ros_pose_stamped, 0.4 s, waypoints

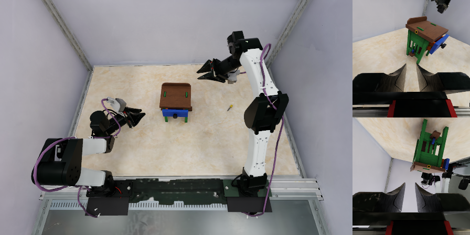R 445 -113 250, 11 66 -74, -98 -5 -19, 28. L 325 170 137, 67 -74 -4, -73 -67 15, 28. Camera -108 -19 862, 48 3 -88, 0 -100 -3
right_pose: {position: {x: 0.4451, y: -0.1125, z: 0.2500}, orientation: {x: -0.698, y: 0.619, z: 0.189, w: 0.306}}
right_gripper: {position: 0.0282}
left_pose: {position: {x: 0.3254, y: 0.1697, z: 0.1367}, orientation: {x: 0.681, y: -0.242, z: 0.609, w: 0.327}}
left_gripper: {position: 0.0284}

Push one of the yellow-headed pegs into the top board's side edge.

right_pose: {position: {x: 0.4405, y: -0.1865, z: 0.2001}, orientation: {x: -0.803, y: 0.555, z: 0.072, w: 0.205}}
right_gripper: {position: 0.0287}
left_pose: {position: {x: 0.3098, y: 0.2167, z: 0.1153}, orientation: {x: 0.781, y: -0.078, z: 0.568, w: 0.246}}
left_gripper: {position: 0.0289}
